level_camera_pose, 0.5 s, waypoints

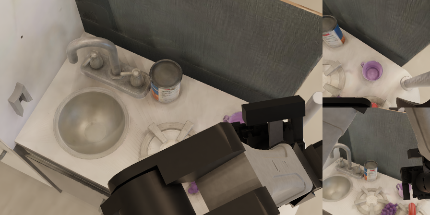R 179 796 231, -9 71 70, 99 -4 16, 74. Camera 883, 0 93 37, 100 0 0
R545699308491571570599496516074

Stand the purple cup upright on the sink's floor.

R543699309488570571599501516074
